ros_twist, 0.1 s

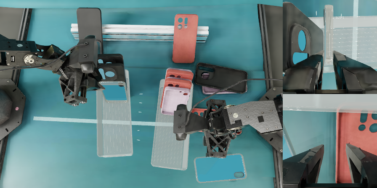R -49 -214 46, 0 0 -100, 100 -4 0, 28. L 55 101 140, -7 -60 -80, -99 -4 12, 10. Camera -158 -31 790, 28 3 -96, 4 -100 -2

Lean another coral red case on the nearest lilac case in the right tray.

right_twist: {linear: {x: 0.002, y: 0.000, z: -0.013}, angular: {x: 0.00, y: 0.00, z: 0.00}}
right_gripper: {position: 0.029}
left_twist: {linear: {x: -0.009, y: -0.001, z: -0.002}, angular: {x: 0.00, y: 0.00, z: 0.00}}
left_gripper: {position: 0.000}
